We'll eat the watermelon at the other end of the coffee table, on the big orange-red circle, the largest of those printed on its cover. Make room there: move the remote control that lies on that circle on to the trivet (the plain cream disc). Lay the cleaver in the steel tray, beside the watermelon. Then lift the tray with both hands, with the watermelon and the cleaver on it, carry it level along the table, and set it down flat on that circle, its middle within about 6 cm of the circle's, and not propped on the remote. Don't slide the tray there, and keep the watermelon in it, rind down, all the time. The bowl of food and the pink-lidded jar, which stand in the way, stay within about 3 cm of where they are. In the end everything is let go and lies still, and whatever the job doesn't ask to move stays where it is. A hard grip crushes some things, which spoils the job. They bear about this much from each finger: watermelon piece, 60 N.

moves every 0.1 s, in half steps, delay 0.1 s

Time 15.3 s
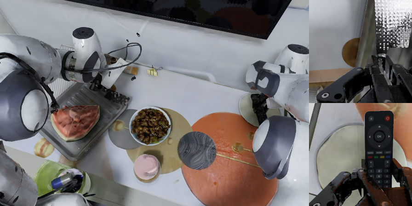C562 R616725360501599483400500493042e571600277 L437720385499600500455499411016e423582293

R511492518 L474502504
R506490513 L474502502502502498490
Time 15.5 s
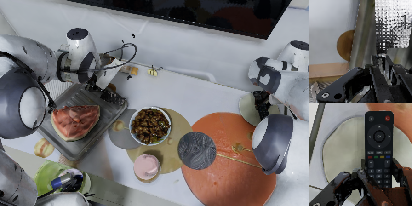C562 R618725363501598483400500493042e572603279 L433721385500600499455499411016e422583294

R509492515 L468502503
R506494513 L474502502
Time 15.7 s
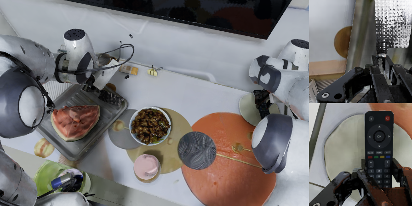C562 R619725365501599483400500493042e572604280 L430722385500600500455500411016e421583294

R503494508 L487498504
R501492504 L489498504500502500490
